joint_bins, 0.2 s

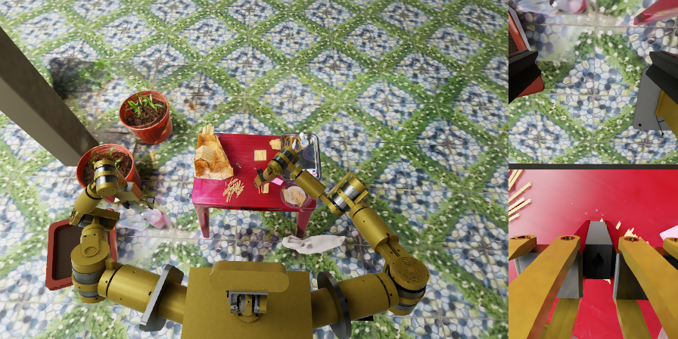R joints -26 92 44 -49 33 86 22, 526 -31 22, 26 14 -96, 47 -88 0, 0. L joints 34 48 -63 -115 -78 136 -70, 345 495 120, 0 2 -100, 2 -100 -2, 91. Camera -87 -4 1323, 47 0 -88, 3 -100 2

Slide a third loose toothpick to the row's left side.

128 133 128 131 126 127 130 1 128 128 128 128 128 128 128 255
